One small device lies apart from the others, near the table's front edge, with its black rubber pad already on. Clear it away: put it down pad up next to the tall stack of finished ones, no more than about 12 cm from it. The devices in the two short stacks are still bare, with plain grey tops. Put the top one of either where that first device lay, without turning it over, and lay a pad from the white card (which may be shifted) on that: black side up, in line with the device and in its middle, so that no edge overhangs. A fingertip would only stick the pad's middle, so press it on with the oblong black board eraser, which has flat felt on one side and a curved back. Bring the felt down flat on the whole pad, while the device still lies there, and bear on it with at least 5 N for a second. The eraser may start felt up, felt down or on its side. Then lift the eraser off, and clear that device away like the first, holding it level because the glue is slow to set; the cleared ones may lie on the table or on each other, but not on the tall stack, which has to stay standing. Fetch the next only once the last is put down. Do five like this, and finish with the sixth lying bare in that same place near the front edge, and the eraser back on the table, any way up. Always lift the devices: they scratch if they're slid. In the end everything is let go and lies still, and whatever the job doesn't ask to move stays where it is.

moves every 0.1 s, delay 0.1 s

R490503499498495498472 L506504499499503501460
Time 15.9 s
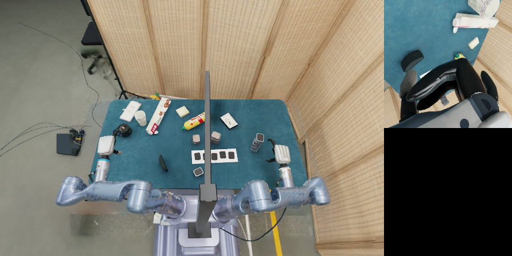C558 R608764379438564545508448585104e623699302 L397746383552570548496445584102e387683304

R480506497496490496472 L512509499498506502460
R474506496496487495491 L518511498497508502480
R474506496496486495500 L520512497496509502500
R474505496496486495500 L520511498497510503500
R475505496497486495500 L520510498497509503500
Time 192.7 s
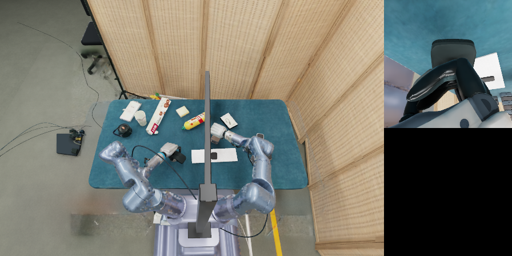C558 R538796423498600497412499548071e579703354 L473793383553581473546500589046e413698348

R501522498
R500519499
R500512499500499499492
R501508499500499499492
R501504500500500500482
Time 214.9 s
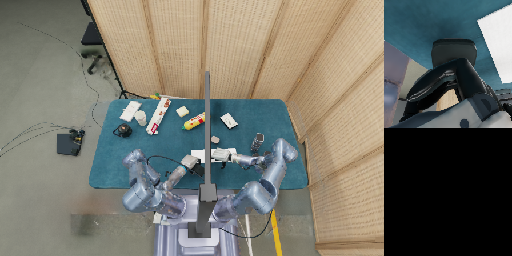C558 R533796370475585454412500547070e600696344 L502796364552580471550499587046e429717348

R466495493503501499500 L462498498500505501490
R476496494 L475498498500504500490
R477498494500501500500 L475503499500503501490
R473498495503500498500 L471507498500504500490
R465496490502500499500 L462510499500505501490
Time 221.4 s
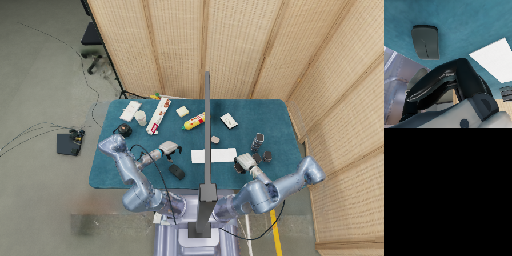C558 R573788362462591484461500592057e619690320 L472787380546581463562500578067e416688352

R524497507501506499490
R530498509501508500490
R538498510501510499490
R525498507500506499490
R524498508500506499490
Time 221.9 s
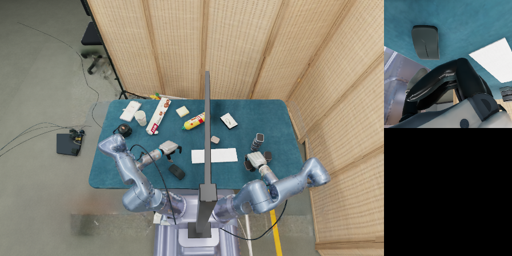C558 R586787366460591489473500596057e620687317 L472787380546581463562500578067e416688352

R530499510500508500490
R537499513501510499490
R525499508501506499490
R523500509500506499490
R529501512500508499490
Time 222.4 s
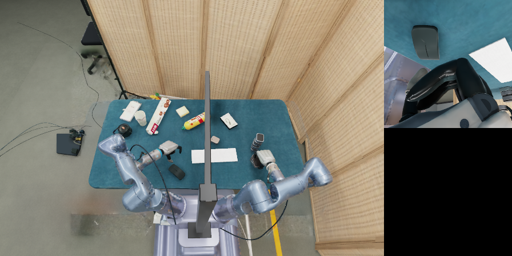C558 R599788370459591494486500599057e620685317 L472787380546581463562500578067e416688352

R536500516501510499490
R523499511501506500490
R521502512500506500490
R525504517500508500490
R529504520501509499490
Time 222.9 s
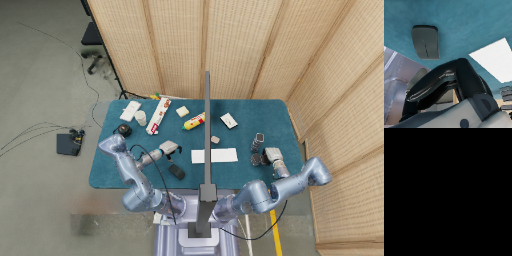C558 R612789376459591499499500600057e620685317 L472787380546581463562500578067e416688352

R518503514501506500490
R511506514500505500490
R507508516500505500490
R506506516500504500490
R505505513500503500490
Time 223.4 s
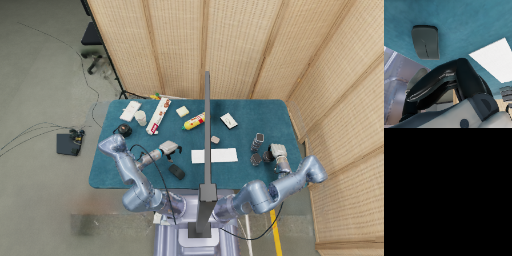C558 R621792384460591504511500599057e619689320 L472787380546581463562500578067e416688352

R504504511501503500490
R502503507
R500503504
R500504504500501500490
R499506504
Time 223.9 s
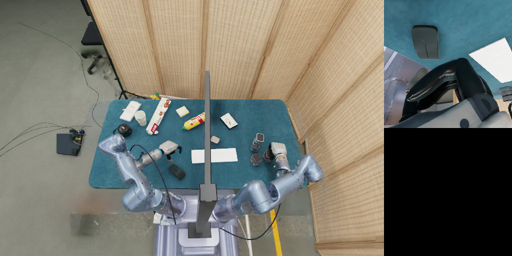C558 R622794387460592506514500599057e618692322 L472787380546581463562500578067e416688352

R499505503
R499504502
R499504502
R499502501
hold
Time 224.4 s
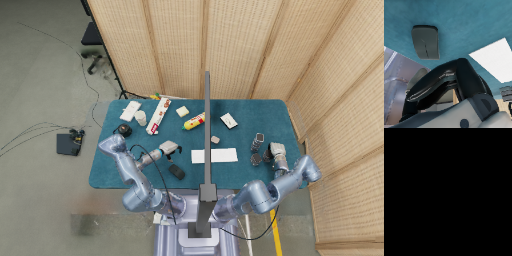C558 R622797388460592506515500599057e617694323 L472787380546581463562500578067e416688352

hold
hold
R500499501500500501514
hold
R502499500500500499516
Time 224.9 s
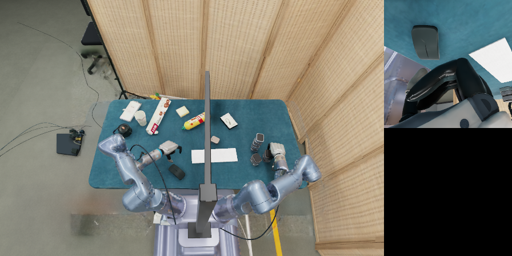C558 R621797388459591506515500599060e617694323 L472787380546581463562500578067e416688352

R502499500500500499510
R500495500500501501509
R500491500500501501507
R500482501500500500505
R499475501
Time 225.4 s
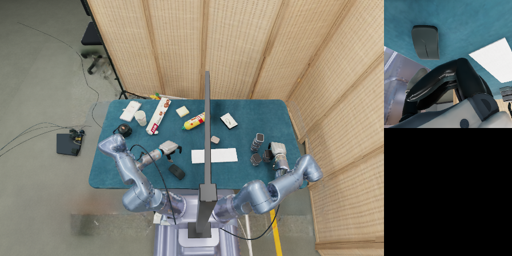C558 R622793388459591506515500599069e618690322 L472787380546581463562500578067e416688352

R495479492500496498500
R490487481500494497500
R481494475499491497500
R476495476500490497500
R473494478500490497500
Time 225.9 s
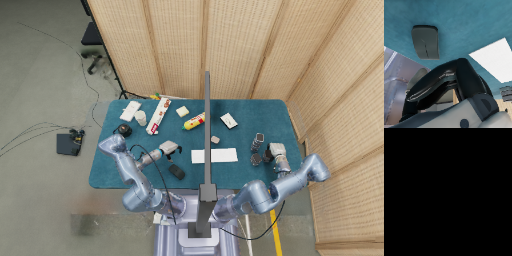C558 R616786381463593502505500600069e619684320 L472787380546581463562500578067e416688352

R470496482500491497500
R467497488500490496500
R464498490500490497500
R476500494500494499500
R476501498500494499500
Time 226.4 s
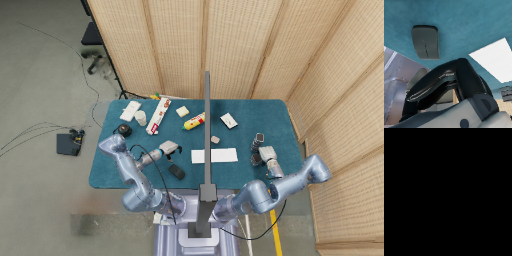C558 R601784374469595497488499599069e619683319 L472787380546581463562500578067e416688352

R470501500500491497500
R460501500500489498500
R475501500500494499500
R476502502500494499500
R471502506501492497500
